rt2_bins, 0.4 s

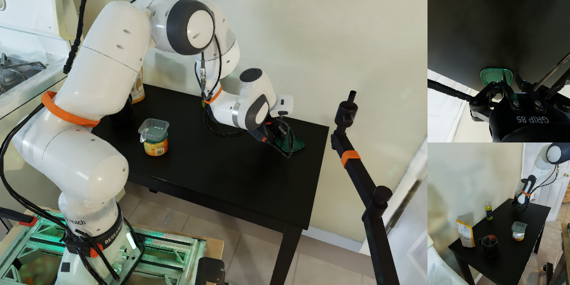R 574 -408 18, 30 -34 -89, 74 67 -1, 33. Camera -369 -355 792, 73 15 -66, 21 -98 1

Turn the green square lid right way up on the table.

0 128 128 128 128 128 128 158
